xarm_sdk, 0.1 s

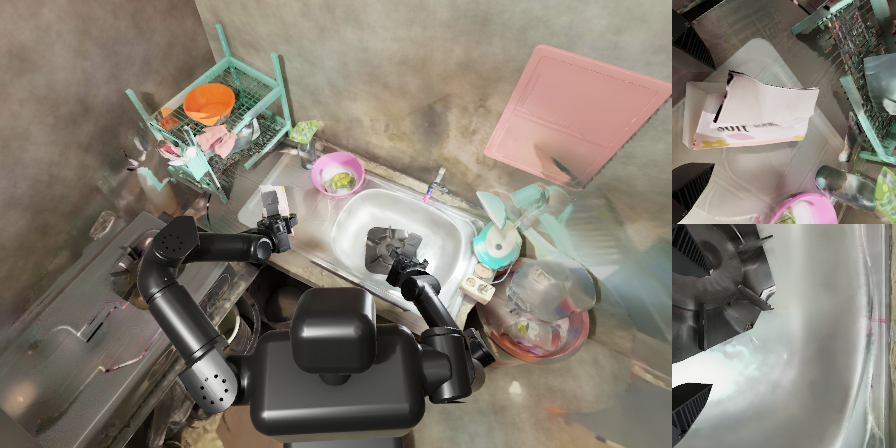R 489 -300 69, 58 -36 -73, -53 -85 1, 93. L 562 187 266, 66 13 -74, 19 -98 0, 83. Camera -116 -14 1444, 48 0 -88, -4 -100 -2
right.set_servo_cartesian([489.3, -300.2, 68.7, 179.5, -43.1, -31.5])
right.set_gripper_position(841)
left.set_servo_cartesian([561.7, 187.3, 265.9, -179.7, -42.0, 10.9])
left.set_gripper_position(751)

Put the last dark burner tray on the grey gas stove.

right.set_servo_cartesian([492.9, -297.4, 39.2, 179.3, -42.4, -30.9])
right.set_gripper_position(760)
left.set_servo_cartesian([561.9, 187.4, 266.0, -179.6, -42.0, 10.9])
left.set_gripper_position(754)
